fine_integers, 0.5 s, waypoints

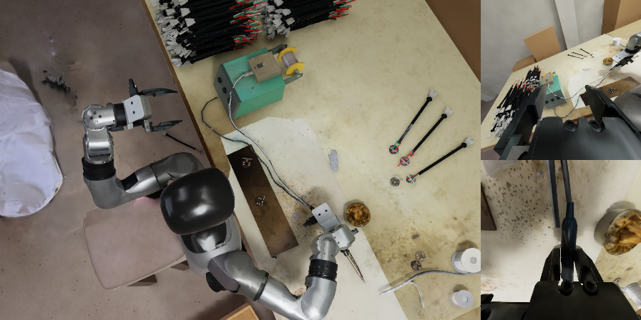R 304 -151 25, 17 4 -98, 97 14 18, 18. L 20 239 331, 95 -9 -29, -19 -93 -32, 59. Camera 14 -166 1153, 11 27 -96, 93 -38 0
30400,-15055,2464,19868,22913,2226,1838,1992,23858,33101,-23545,5237,-17747,5872

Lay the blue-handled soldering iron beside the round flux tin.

31090,-15325,1491,19977,22443,2306,0,2000,23846,33113,-23547,5233,-17743,5953
